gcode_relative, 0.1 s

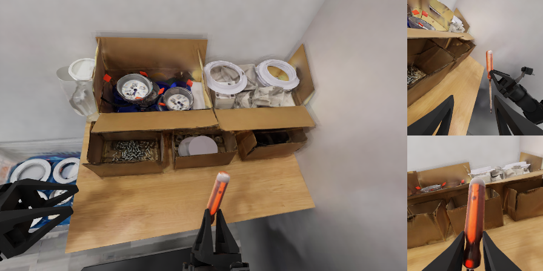R 268 -221 121, 99 -13 0, -13 -98 -17, 22. L 319 27 160, 22 -97 -7, -78 -22 58, 51. Camera 237 -144 503, 47 -19 -86, -14 -98 14

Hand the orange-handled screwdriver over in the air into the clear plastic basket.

T1 G91 G1 X-0.1 Y11.3 Z1.7 A-1.3 B-0.9 C1.8 S0.0
T2 G91 G1 X-3.1 Y-6.7 Z3.0 A-1.3 B0.1 C-1.9 S50.6
